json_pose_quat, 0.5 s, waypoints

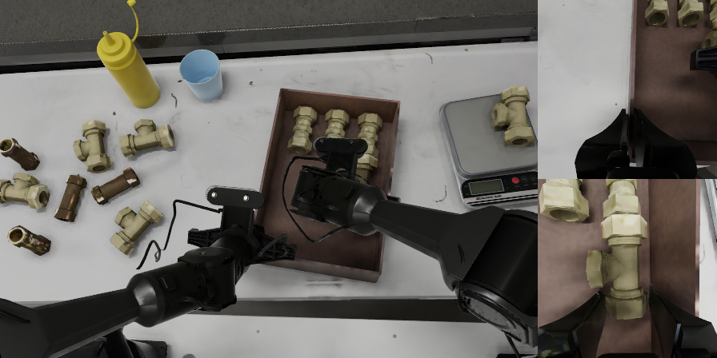R 269 -54 37, 24 -29 -93, -15 -95 26, 46. L 206 118 74, 49 -7 -87, -15 -99 0, 4. Camera 4 1 845, 35 11 -93, 4 -99 -11
{"right": {"position": [0.269, -0.054, 0.037], "rotation": [0.140, 0.980, -0.057, 0.129], "gripper": 0.046}, "left": {"position": [0.206, 0.118, 0.074], "rotation": [0.019, 0.964, -0.074, 0.256], "gripper": 0.004}}

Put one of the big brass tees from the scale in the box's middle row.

{"right": {"position": [0.269, -0.053, 0.032], "rotation": [0.141, 0.981, -0.059, 0.116], "gripper": 0.000}, "left": {"gripper": 0.000}}
